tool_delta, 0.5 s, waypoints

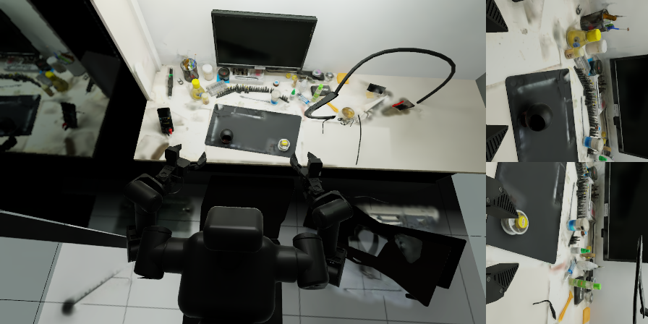R 283 1026 447, -5 49 87, 100 1 5, 60. L -209 1026 479, 27 52 81, 95 1 -32, 108. Camera 1170, 1 93 37, 100 -2 0

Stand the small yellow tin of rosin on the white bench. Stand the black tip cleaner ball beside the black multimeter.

R484450609486475509499 L511597637500469499500
